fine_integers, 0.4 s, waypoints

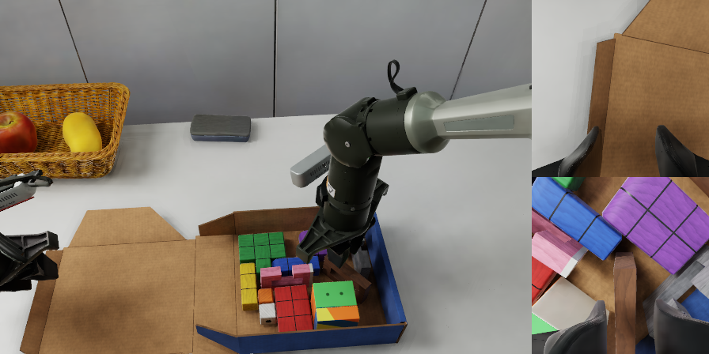R 287 -80 73, -2 0 -100, 65 -76 -1, 26. L 278 340 64, 30 -27 -91, 15 -93 32, 36. Camera -85 41 652, 66 -3 -75, -5 -100 0
28738,-7952,7254,-29352,-10952,279,2619,27801,34017,6404,27930,2912,4035,3599

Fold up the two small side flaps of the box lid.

33109,-554,10515,-26449,-14855,-2087,1540,26536,36048,6436,28660,753,4607,3680
